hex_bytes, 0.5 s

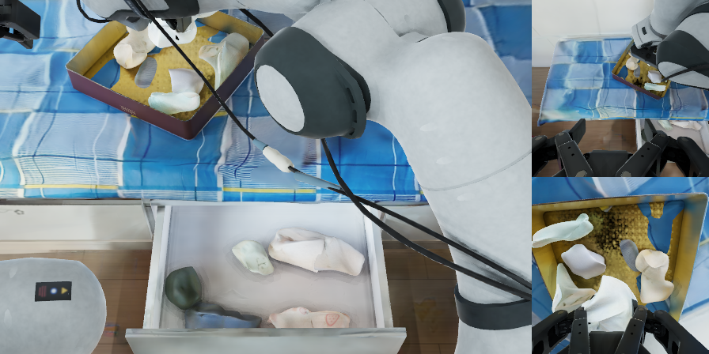R -179 742 847, 11 97 23, -84 -4 54, 54. L -332 508 552, 1 88 48, 100 0 -2, 89. Camera 851, 0 82 57, 100 0 0

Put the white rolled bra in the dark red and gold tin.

81F8038AA800800800D2B800800800800800800016
